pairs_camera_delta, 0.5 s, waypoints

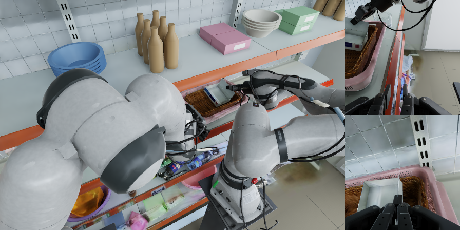R 331 -162 1159, -58 -12 81, 81 -16 56, 3. L 159 71 939, 72 9 69, 49 63 -60, 25. Camera 839, 0 -69 -72

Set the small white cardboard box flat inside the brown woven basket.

R: position x=+5 y=+16 z=+18 rotation rx=-5.9 ry=+1.9 rz=-2.6 grip=-3 | L: position x=+0 y=+0 z=+1 rotation rx=-0.1 ry=+0.0 rz=+0.0 grip=-1
